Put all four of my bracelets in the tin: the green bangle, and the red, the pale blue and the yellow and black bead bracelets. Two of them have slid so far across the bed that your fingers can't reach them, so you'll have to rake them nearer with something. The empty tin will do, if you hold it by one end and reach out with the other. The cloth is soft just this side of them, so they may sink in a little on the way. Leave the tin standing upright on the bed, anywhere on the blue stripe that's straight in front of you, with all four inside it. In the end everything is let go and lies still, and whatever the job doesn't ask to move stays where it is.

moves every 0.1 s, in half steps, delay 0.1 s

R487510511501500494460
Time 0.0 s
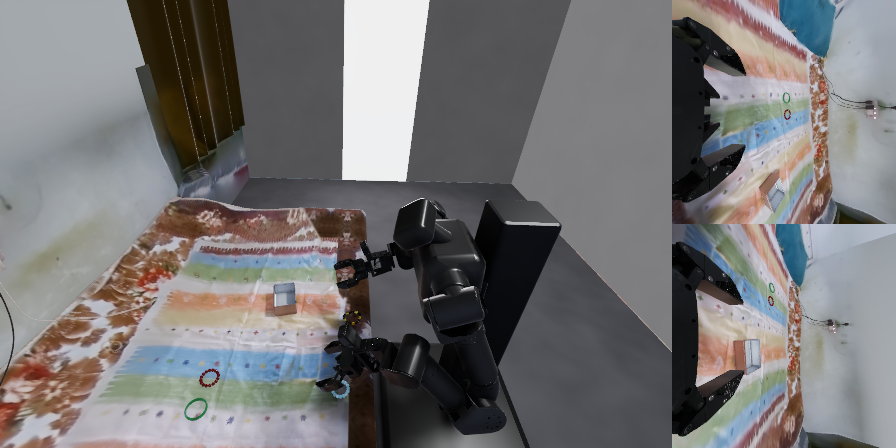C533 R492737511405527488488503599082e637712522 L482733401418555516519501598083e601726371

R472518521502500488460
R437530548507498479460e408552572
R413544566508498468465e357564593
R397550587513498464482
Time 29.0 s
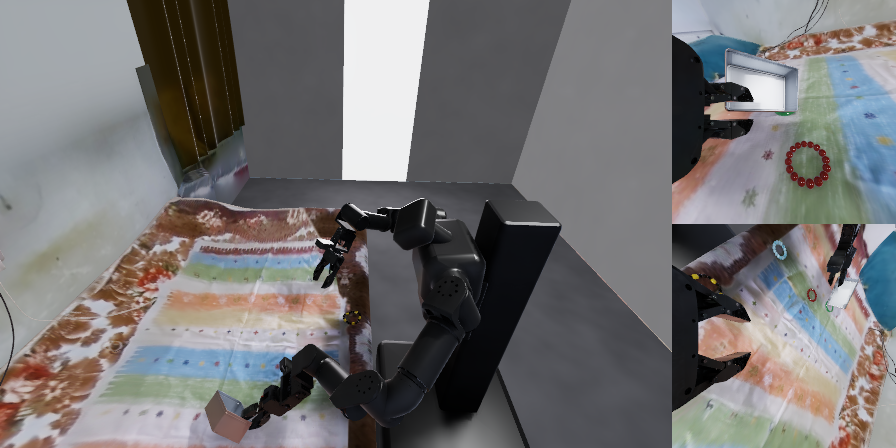C533 R481749511454581464440501580030e575702568 L429775379426565484566575498002e529688350

L566514484
L577516481
L574518482
L577520481499498493499e542508470
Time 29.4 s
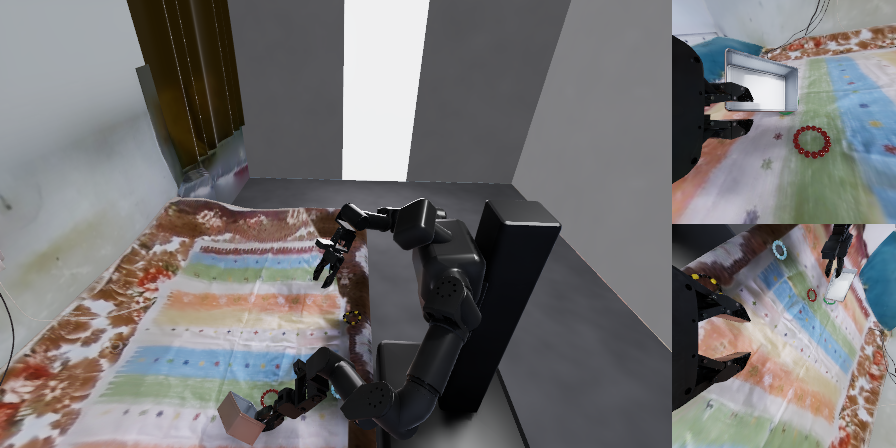C533 R481749511454581464440501580030e575702568 L440773377425564484565576498002e536688343

L586524477499498493499e547508469
L583526477499498493499
L586526477499498490499
L592528473499498490499
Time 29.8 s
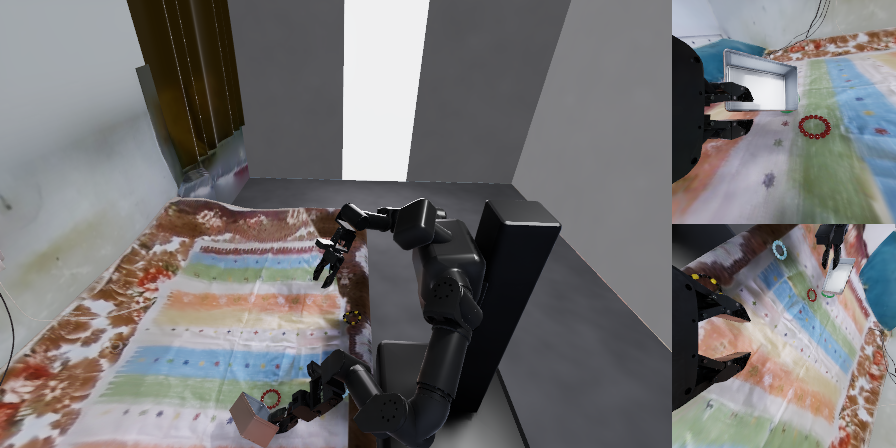C533 R481749511454581464440501580030e575702568 L451772375424563485564577498003e543687337

L587528475499498490499
L578528479499498490498
L570526484499498490498
L563524485499498490498
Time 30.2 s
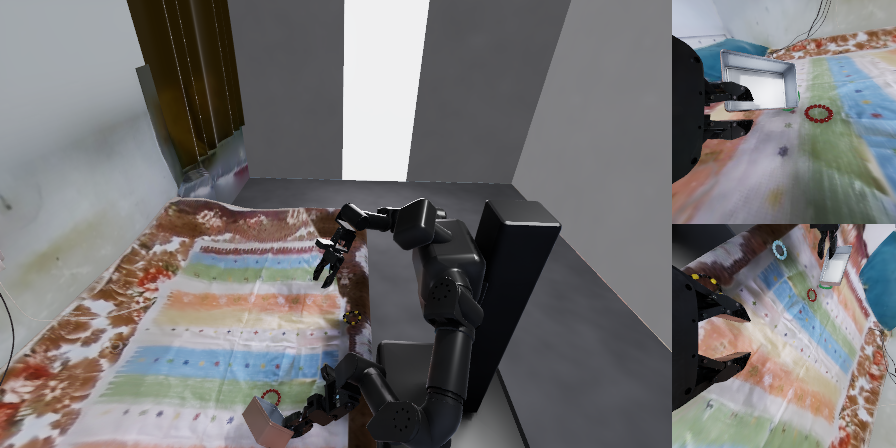C533 R481749511454581464440501580030e575702568 L462772372424563484564577498004e549686333

L556524485499498490497
L547526485500498491497
L543526487500498491497
L540524490499498490497
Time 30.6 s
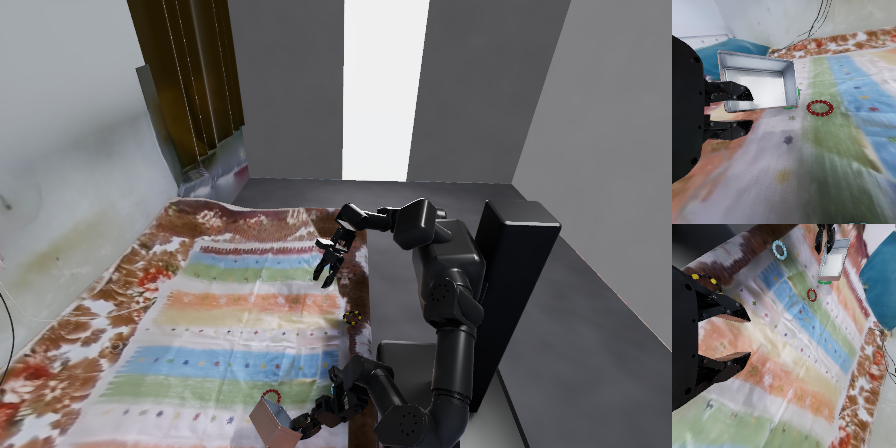C533 R481749511454581464440501580030e575702568 L467772371424563484564577498005e552685331

L539524492499498490497
L538524494500498491497
L538524494500498491497
L538522494500498491497
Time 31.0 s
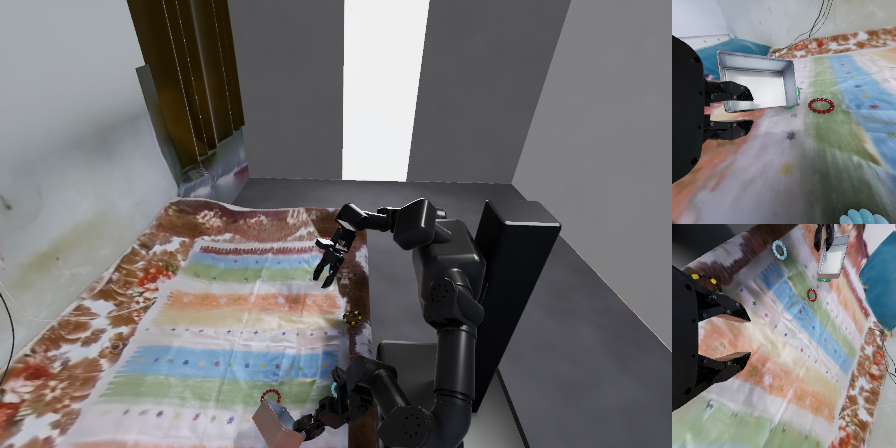C533 R481749511454581464440501580030e575702568 L470772370424563484564577498005e553685331

L535522494500498491497
L528524495500500491497
L525524496499500490497
L525522496499500490497
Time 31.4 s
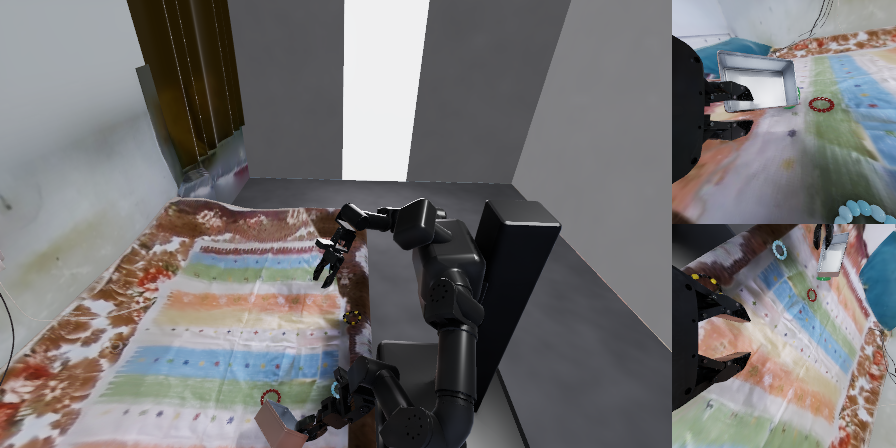C533 R481749511454581464440501580030e575702568 L471772370424563484564577498005e554684330

L525522496500498491497
L500500500500500500497
hold
L503502499
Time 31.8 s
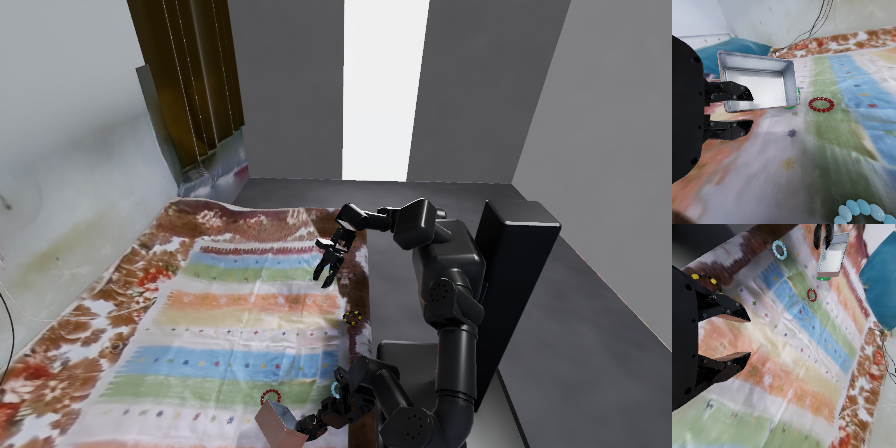C533 R481749511454581464440501580030e575702568 L471771370423562484563577498004e554684330

L507508499
L507508499
L510508499
L510508499
L507508499
L507508499
L507508499
L507508499
L507508499
L504490497
L497472496
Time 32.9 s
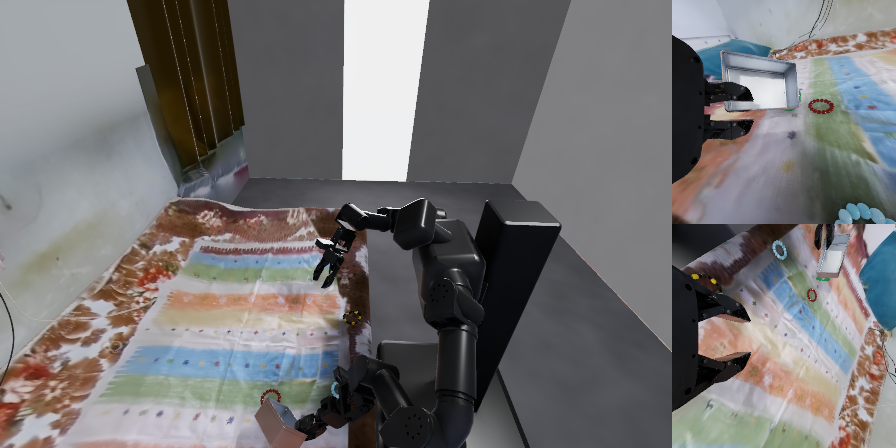C533 R481749511454581464440501580030e575702568 L471771370424563484564577498003e553684330

L485450528513486498498
L470432563526474498499
L460448610539464499499
L463478626547454498499
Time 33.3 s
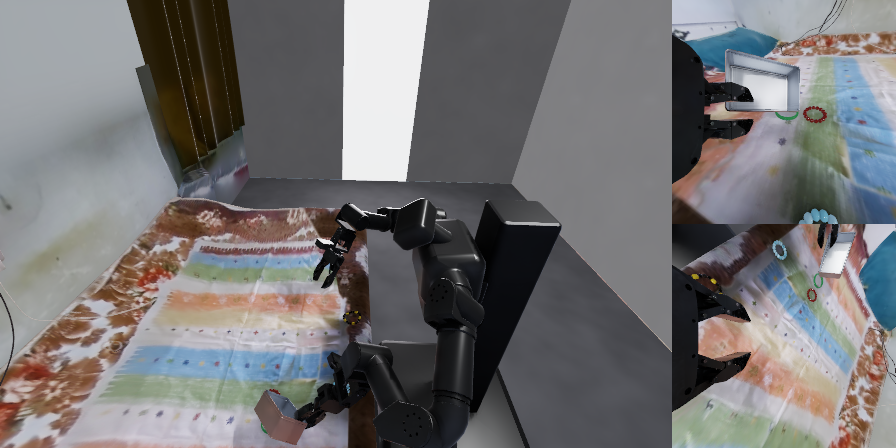C533 R481749511454581464440501580030e575702568 L468762380430569481566572520002e549689336

L477504633551450494499
L472502638555442492499e446588623
L471500664565436490499e456594642
L475504674569432488499e466582641
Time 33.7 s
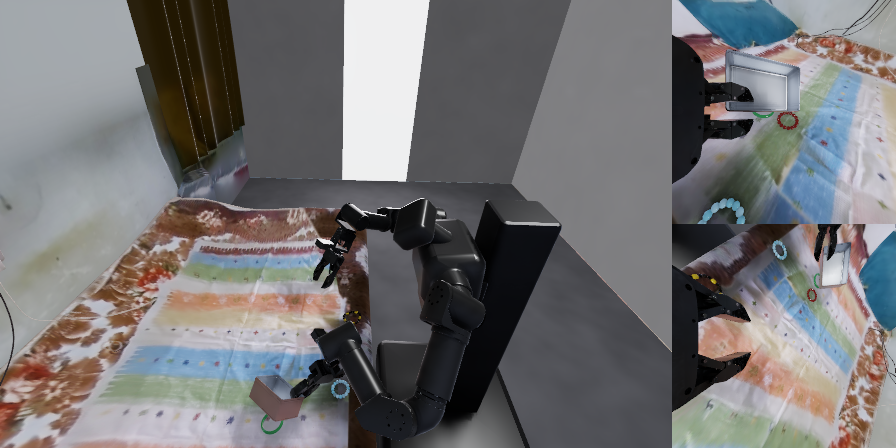C533 R481749511454581464440501580030e575702568 L465764403437576484556559558002e541705354

L480508660563436485499e477558620
L480510635552446488499
L476516622546450491499
L481528622546452491499
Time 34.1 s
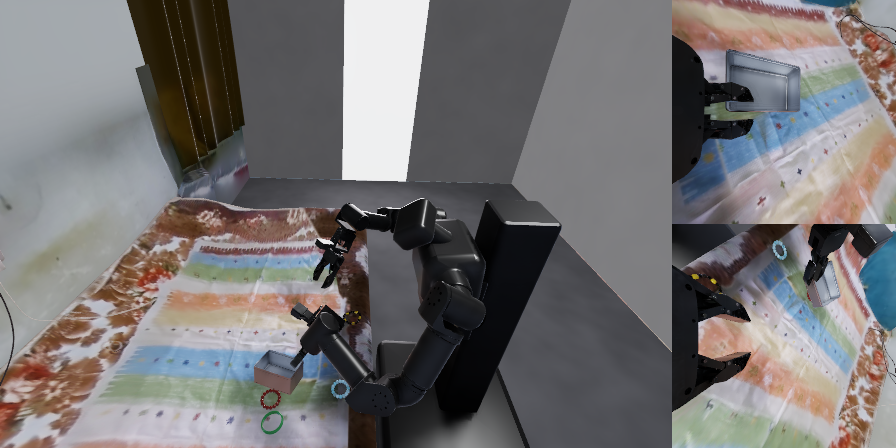C533 R481749511454581464440501580030e575702568 L461767435450586495528522593002e538716376

L485540597536462493499
L489548574526470494499
L488538542515480497499e501504519
L493528521507490499499e493496501
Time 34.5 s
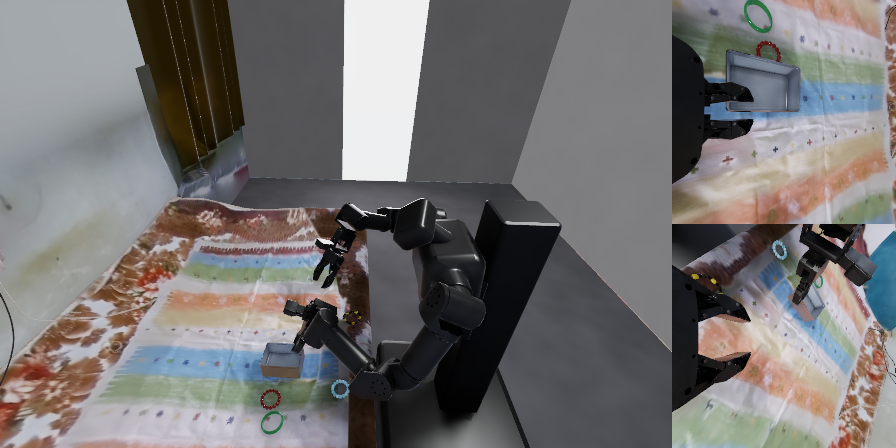C533 R481749511454581464440501580030e575702568 L460776452455589504508500600002e540720387

L492510502
L493500496
L491494495
L491494495
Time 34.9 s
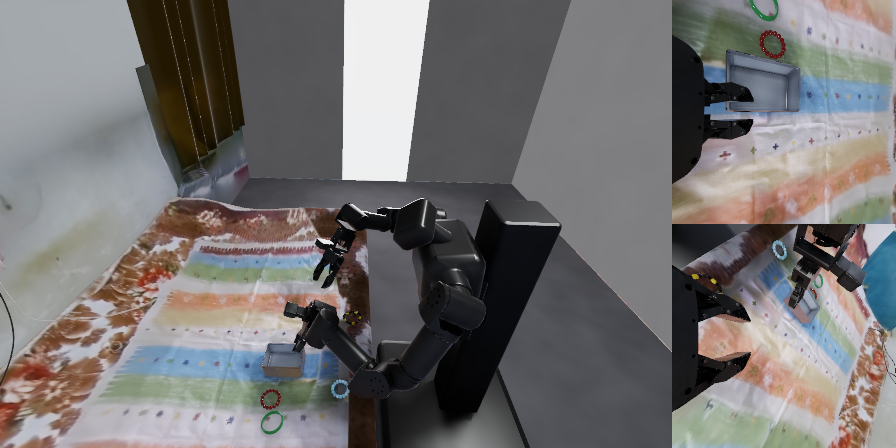C533 R481749511454581464440501580030e575702568 L460778453455589504507500600002e539720387

L491494495
L491496495
L495496497
L496498498
hold
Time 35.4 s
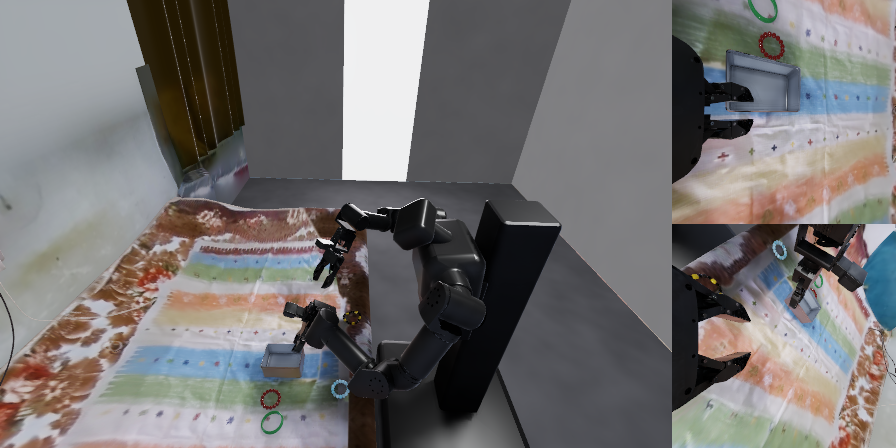C533 R481749511454581464440501580030e575702568 L459777453454589503506500600002e539719387

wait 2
L497502501
L493508501501498503499
L496506500
L504508502
L506510501e490492485
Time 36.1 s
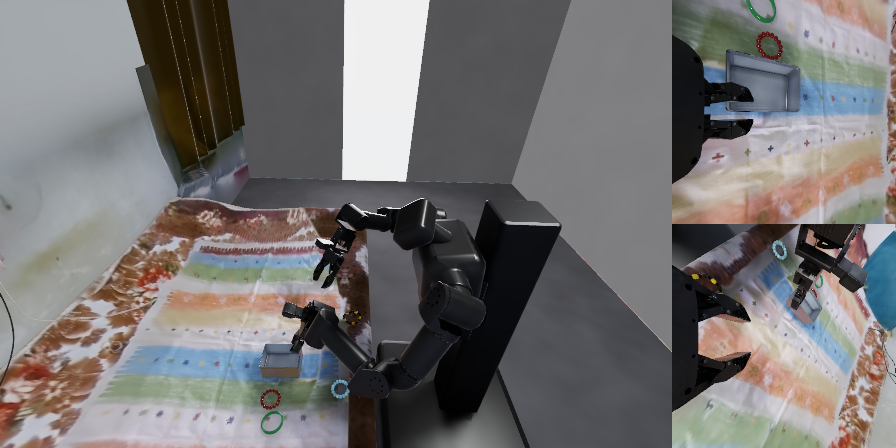C533 R481749511454581464440501580030e575702568 L457778453452588503505500600002e539719387

L504512500e488490484
L502510496
L502510501
L502510501
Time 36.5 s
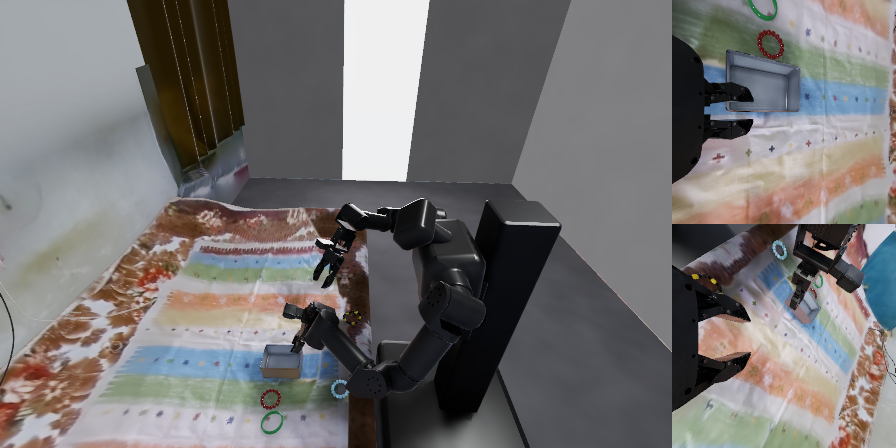C533 R481749511454581464440501580030e575702568 L458779453453588503505499600002e537718386

L501510498
L502508501e491492491
L503510499e490490490
L505512498
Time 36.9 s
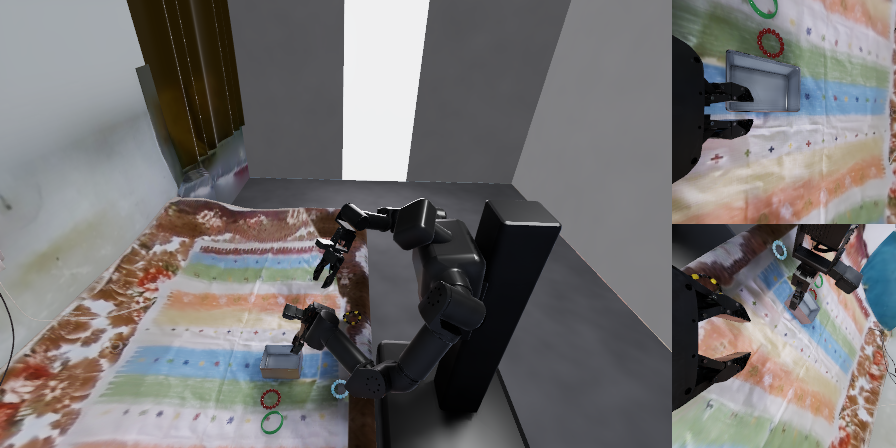C533 R481749511454581464440501580030e575702568 L457780453452588503505499600002e537718385

L500500500500500500499
hold
hold
hold
L500500500500500500529
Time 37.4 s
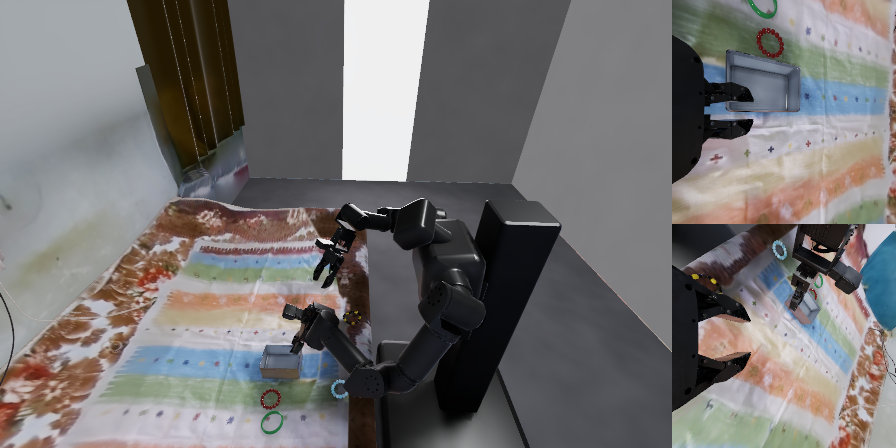C533 R481749511454581464440501580030e575702568 L457780453452588503505499600002e536717384

L500498500500500500529
L505480498500500500524
L512466500500500500510
L513444484495516497500
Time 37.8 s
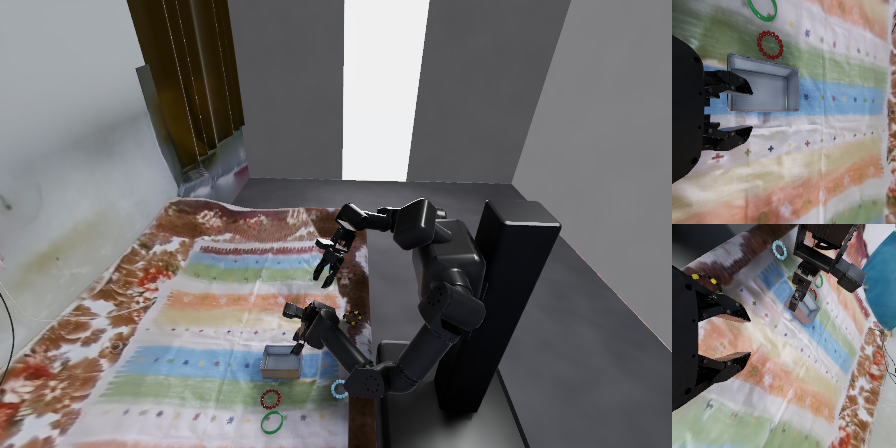C533 R481749511454581464440501580030e575702568 L458776453452588503504499600029e535715382

L516430468490532492500e465458451
L492448445486548492500e447436443
L478482436482560492500
L478500424478560490500
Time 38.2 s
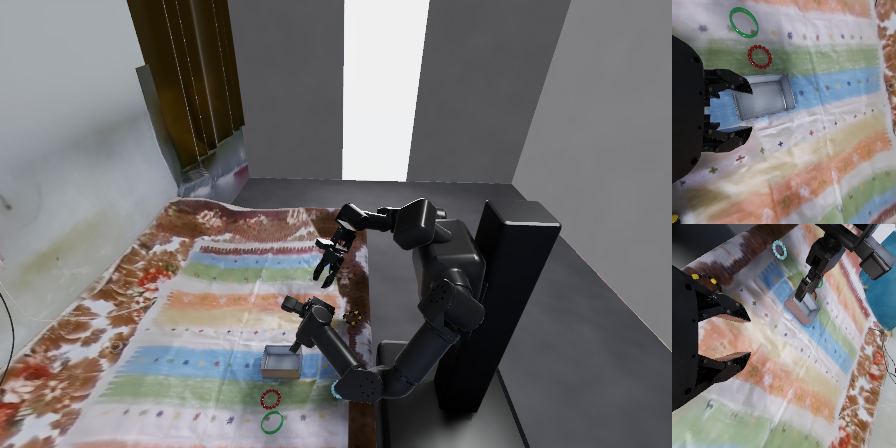C533 R481749511454581464440501580030e575702568 L459768445460591510538506592030e527706375

L477498426478560490500
L477496426478562490500
L476496423476562489500
L477498418475564488500e455374470
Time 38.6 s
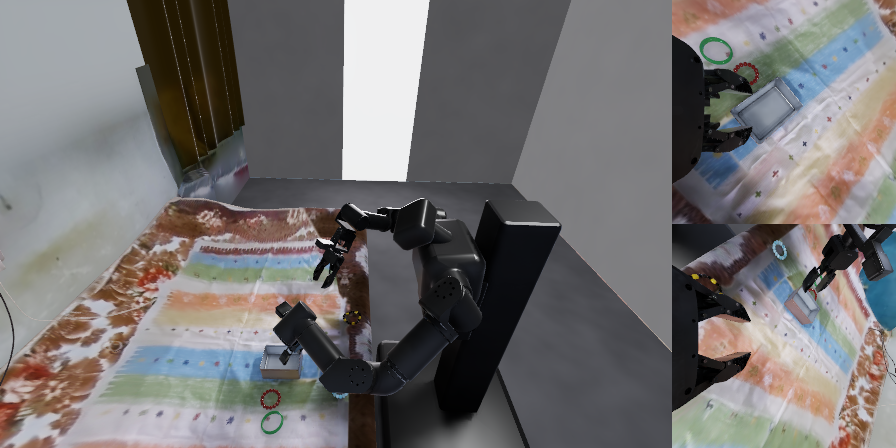C533 R481749511454581464440501580030e575702568 L456768433473595513573511568030e518690370

L478498412472570489500e459366471
L475498397470576488500e471372475
L477500389468580487500e481390480
L480514388467580486500e491420488
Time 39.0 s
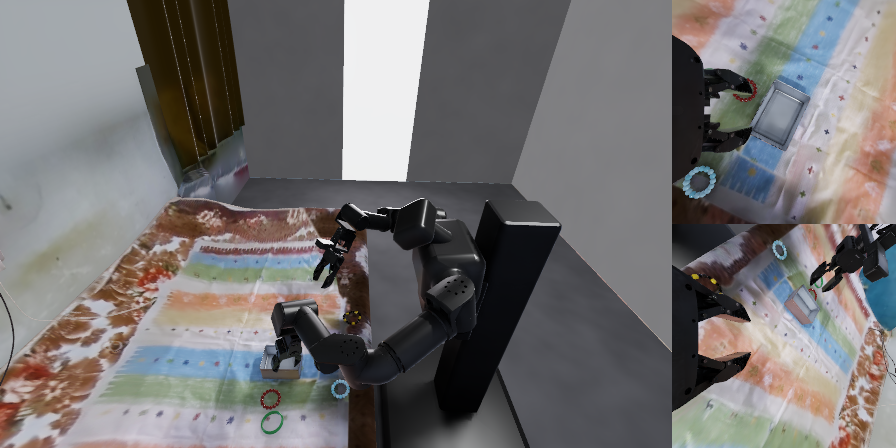C533 R481749511454581464440501580030e575702568 L452768422485598511595511529030e513673366

L482530392468574487500e495454497
L489560430481538494500
L497582473492512498500
L507570495
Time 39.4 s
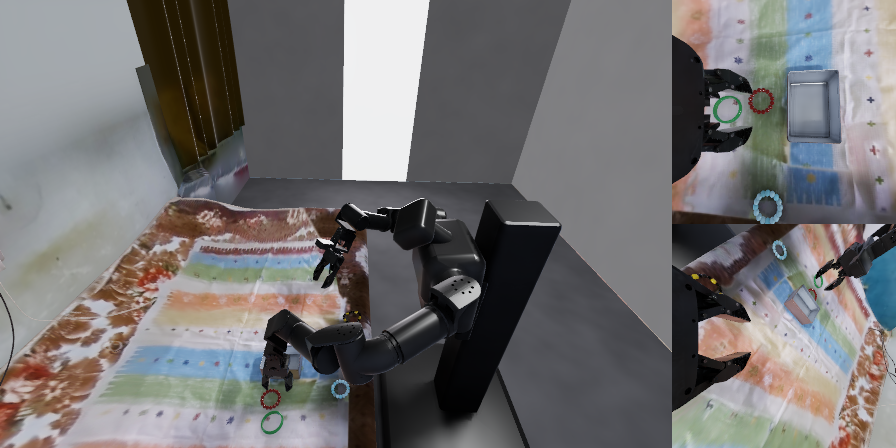C533 R481749511454581464440501580030e575702568 L449778408492600501599508494030e511667366

L509548496
L501522498
L503510499
hold
